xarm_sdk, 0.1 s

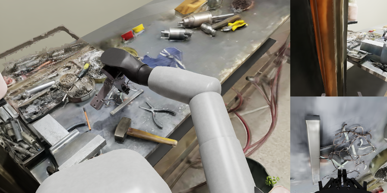R 657 -227 41, 40 -16 -90, 83 47 29, 2. L 250 436 131, 89 -35 -28, -37 -93 1, 71. Camera -43 -10 795, 61 -29 -74, -44 -90 -1
right.set_servo_cartesian([657.1, -226.6, 40.6, 162.4, 18.7, 113.7])
right.set_gripper_position(29)
left.set_servo_cartesian([250.2, 436.0, 131.3, 177.4, -73.9, -18.9])
left.set_gripper_position(850)

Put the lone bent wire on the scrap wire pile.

right.set_servo_cartesian([664.3, -216.4, 44.6, 161.3, 19.0, 112.4])
right.set_gripper_position(0)
